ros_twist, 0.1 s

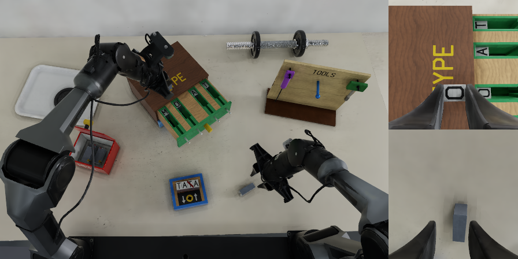R 177 -195 62, -2 26 -96, -87 -48 -11, 31. L 434 60 183, 29 -41 -86, -82 -58 0, 21. Camera -1 -4 865, 38 -2 -92, -3 -100 1

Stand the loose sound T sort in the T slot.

right_twist: {linear: {x: -0.021, y: 0.011, z: -0.010}, angular: {x: -0.09, y: 0.18, z: 0.02}}
right_gripper: {position: 0.032}
left_twist: {linear: {x: 0.000, y: 0.000, z: 0.000}, angular: {x: 0.00, y: 0.00, z: 0.00}}
left_gripper: {position: 0.013}
